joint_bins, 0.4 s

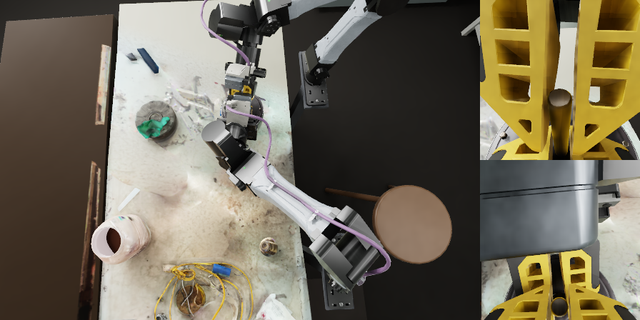R joints 7 73 58 -48 -49 -53, 259 -153 203, 20 79 -59, 96 -28 -5, 8. L joints -47 114 78 2 49 23, 257 -153 170, -18 -92 -36, -98 18 5, 7. Camera 275 138 854, -1 -20 -98, -100 5 0

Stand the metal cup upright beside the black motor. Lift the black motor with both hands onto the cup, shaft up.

128 129 121 135 128 126 0 127 132 123 138 129 126 0
